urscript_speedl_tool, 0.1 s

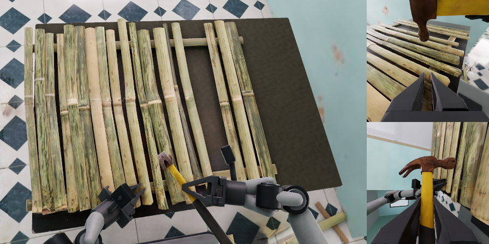R 127 729 109, -96 25 12, 27 95 13, 26. L 16 832 118, 70 38 60, 65 0 -76, 14. Camera 870, 15 92 35, 99 -16 0

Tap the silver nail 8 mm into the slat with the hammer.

speedl(in_tool([0.105, 0.068, 0.034, -0.71, 0.08, -0.57]), a=5) # right
rq_move(255) # right
speedl(in_tool([0.008, -0.001, -0.094, 0.00, 0.00, 0.00]), a=5) # left
rq_move(198) # left
